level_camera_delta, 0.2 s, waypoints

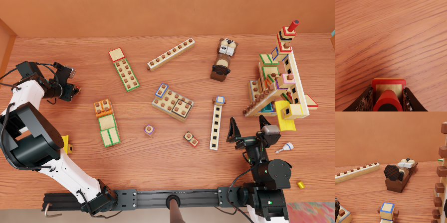R 262 607 189, -11 4 99, 99 10 10, 96. L -408 754 375, 18 87 46, 94 -1 -34, 30. Camera 796, 0 94 34, 100 0 0

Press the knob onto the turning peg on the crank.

R500500500500500500500 L591458495499506501470
